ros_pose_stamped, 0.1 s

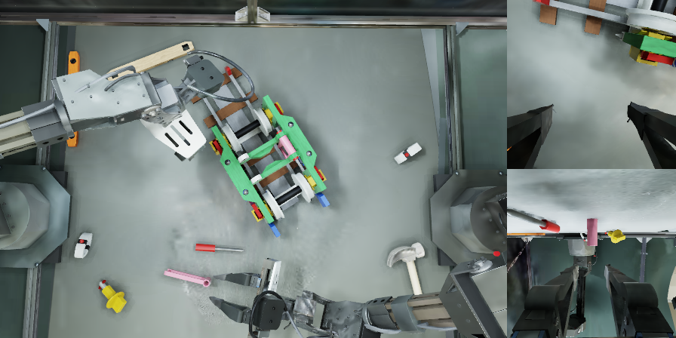R -132 60 68, 20 95 -24, -98 20 0, 32. L 151 142 121, 1 0 -100, -72 -70 0, 66. Camera -4 0 845, 13 -1 -99, 1 -100 1
right_pose: {position: {x: -0.1319, y: 0.0603, z: 0.0679}, orientation: {x: -0.497, y: 0.610, z: 0.389, w: 0.479}}
right_gripper: {position: 0.0323}
left_pose: {position: {x: 0.1511, y: 0.1424, z: 0.1215}, orientation: {x: -0.922, y: 0.388, z: -0.003, w: 0.001}}
left_gripper: {position: 0.0664}

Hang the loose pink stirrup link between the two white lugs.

right_pose: {position: {x: -0.1292, y: 0.0681, z: 0.0417}, orientation: {x: -0.492, y: 0.617, z: 0.381, w: 0.482}}
right_gripper: {position: 0.0336}
left_pose: {position: {x: 0.1512, y: 0.1423, z: 0.1215}, orientation: {x: -0.922, y: 0.388, z: -0.003, w: 0.000}}
left_gripper: {position: 0.0670}
